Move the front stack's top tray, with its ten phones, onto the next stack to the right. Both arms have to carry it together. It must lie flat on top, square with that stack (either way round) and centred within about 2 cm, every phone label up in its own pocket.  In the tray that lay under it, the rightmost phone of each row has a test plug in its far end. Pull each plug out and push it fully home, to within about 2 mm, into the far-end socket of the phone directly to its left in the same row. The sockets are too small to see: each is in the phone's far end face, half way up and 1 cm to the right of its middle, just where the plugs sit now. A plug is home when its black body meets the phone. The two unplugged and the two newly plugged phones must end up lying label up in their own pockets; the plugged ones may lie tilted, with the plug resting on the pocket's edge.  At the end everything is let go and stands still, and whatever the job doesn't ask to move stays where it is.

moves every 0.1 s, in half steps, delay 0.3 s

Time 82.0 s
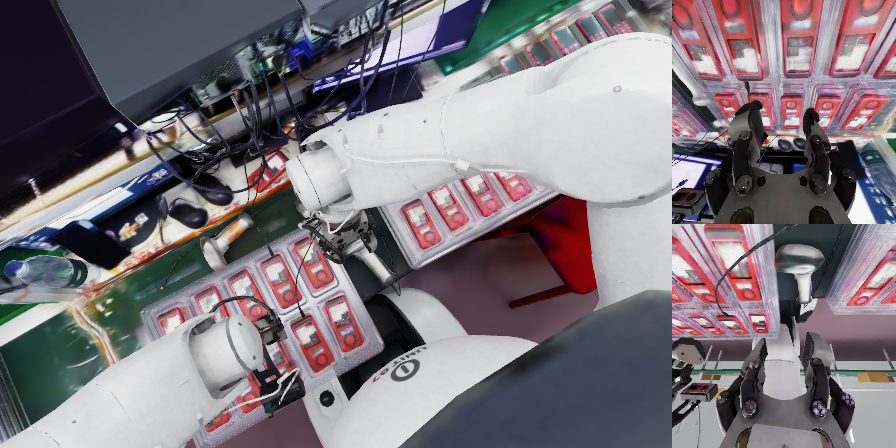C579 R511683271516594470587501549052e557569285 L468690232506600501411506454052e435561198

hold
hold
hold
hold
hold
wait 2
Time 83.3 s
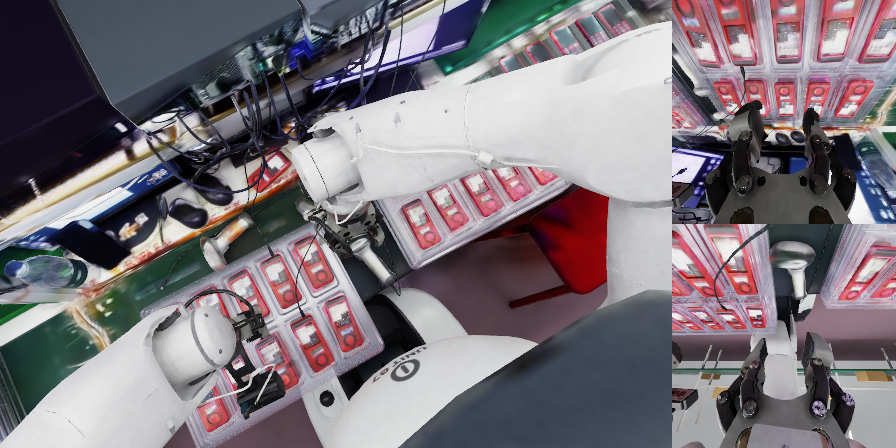C579 R513678274516594470587501549052e561565284 L462682234507600501411506454052e436556191

done
